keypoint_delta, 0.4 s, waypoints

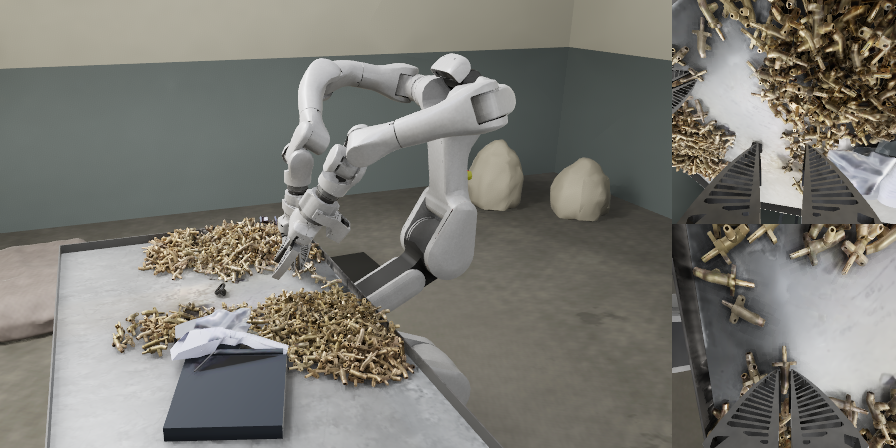R -115 776 1771, -4 99 13, -94 0 -33, 11. L -145 673 1535, -51 84 21, 1 24 -97, 56. Camera 804, 0 34 94, 100 0 0

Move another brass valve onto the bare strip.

R500500500490500496511500504 L574465449498500496497496504
